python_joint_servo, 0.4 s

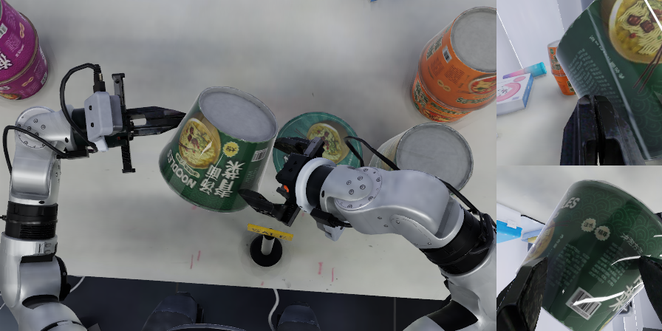R joints -82 -64 35 -16 -66 -73 11, 268 -22 271, 32 65 -69, -88 47 3, 68. L joints -42 43 -3 14 -36 10 -77, 329 90 260, 20 -98 -4, -97 -19 -17, 0. Camera 73 -21 993, 26 2 -96, 9 -100 0
right.servo_j([-1.433, -1.116, 0.606, -0.280, -1.145, -1.274, 0.187])
right.gripper.move(0.068)
left.servo_j([-0.726, 0.749, -0.052, 0.245, -0.632, 0.177, -1.350])
left.gripper.move(0.000)

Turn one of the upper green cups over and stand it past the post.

right.servo_j([-1.397, -1.081, 0.680, -0.081, -0.705, -1.139, 0.232])
right.gripper.move(0.067)
left.servo_j([-0.525, 0.895, 0.050, 0.081, -0.991, 0.546, -1.378])
